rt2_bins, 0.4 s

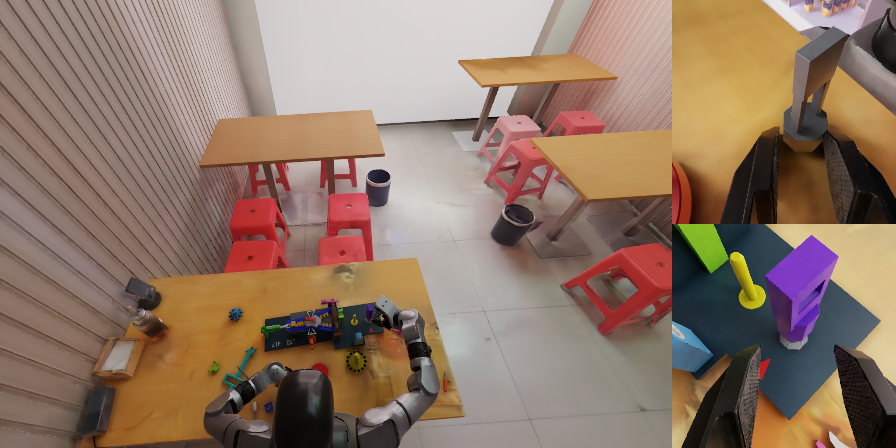R 366 -209 81, 45 55 -71, 76 -65 -2, 39. L 117 24 12, -49 -71 -50, -82 57 0, 23. Camera -74 -67 1085, 67 -2 -74, -6 -100 -3

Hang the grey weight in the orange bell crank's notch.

0 128 128 128 128 128 128 132 128 128 140 127 128 128 227
